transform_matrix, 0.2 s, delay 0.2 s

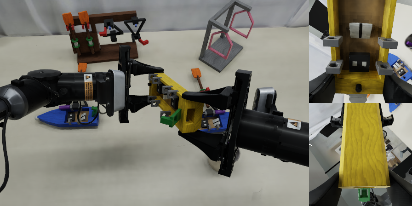R 179 -60 361, 41 88 -25, -61 6 -79, 58. L 307 -9 264, 19 -96 -22, -61 6 -79, 58. Camera -12 7 713, 52 -2 -85, -2 -100 2
right matrix: 0.673 -0.615 0.410 0.179 -0.477 0.062 0.877 -0.060 -0.565 -0.786 -0.251 0.361; gripper: 0.058
left matrix: -0.766 -0.615 0.187 0.307 -0.280 0.059 -0.958 -0.009 0.578 -0.787 -0.217 0.264; gripper: 0.058

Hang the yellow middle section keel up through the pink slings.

right matrix: 0.671 -0.614 0.415 0.180 -0.484 0.061 0.873 -0.060 -0.561 -0.787 -0.257 0.358; gripper: 0.046
left matrix: -0.770 -0.611 0.187 0.307 -0.280 0.060 -0.958 -0.007 0.574 -0.790 -0.217 0.265; gripper: 0.071
